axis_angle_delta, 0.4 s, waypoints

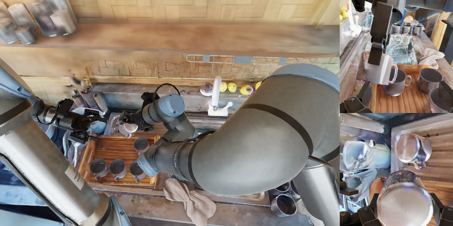R 499 258 142, 15 66 -73, 2 -74 -67, 68. L 452 348 170, -8 -95 -30, -99 5 9, 88. Camera 70 1 870, 57 10 -82, 11 -99 -5

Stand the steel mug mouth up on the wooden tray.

right position: -1.8 0.2 1.1; rotation: 0.71 -0.40 0.58 10.4; gripper: 3.6
left position: 0.1 -0.2 -0.3; rotation: 0.04 -1.00 -0.02 5.2; gripper: 8.7
